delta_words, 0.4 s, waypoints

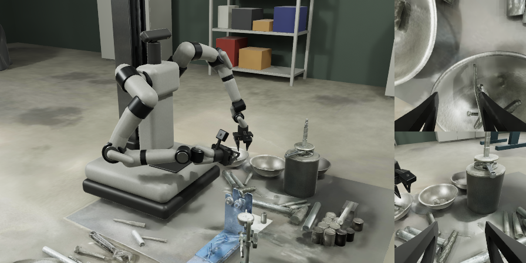R 160 672 1574, 76 15 63, 63 6 -77, 49. L 250 829 1991, 2 100 -2, -99 1 -12, 44. Base. Camera 947, 0 34 94, 100 0 0

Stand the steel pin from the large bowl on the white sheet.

R right 0 tipaway 0 open 1 L right 95 up 18 near 70 tipaway 1 cw 27 open 1 B500500500
